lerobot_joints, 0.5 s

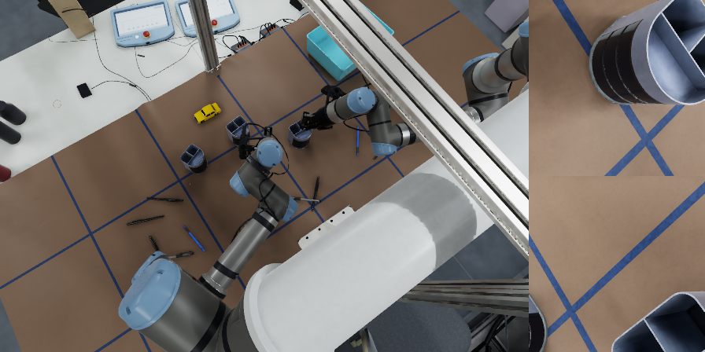R joints 31 -68 110 -64 95 113, 454 -128 166, 37 34 -86, -54 -68 -50, 25. L joints -28 -128 -100 -107 -89 -128, 484 32 155, 43 -26 -87, 68 -54 50, 26. Camera 61 329 1361, 25 -17 -95, -56 -83 0
{"right_j1.pos": 30.5, "right_j2.pos": -68.0, "right_j3.pos": 109.9, "right_j4.pos": -63.9, "right_j5.pos": 94.8, "right_j6.pos": 113.0, "right_grip.pos": 29, "left_j1.pos": -27.5, "left_j2.pos": -127.9, "left_j3.pos": -99.5, "left_j4.pos": -107.4, "left_j5.pos": -88.6, "left_j6.pos": -127.6, "left_grip.pos": 30}

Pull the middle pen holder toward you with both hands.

{"right_j1.pos": 30.5, "right_j2.pos": -68.0, "right_j3.pos": 109.9, "right_j4.pos": -64.0, "right_j5.pos": 94.8, "right_j6.pos": 112.9, "right_grip.pos": 29, "left_j1.pos": -32.4, "left_j2.pos": -120.2, "left_j3.pos": -101.8, "left_j4.pos": -112.8, "left_j5.pos": -93.0, "left_j6.pos": -125.5, "left_grip.pos": 29}
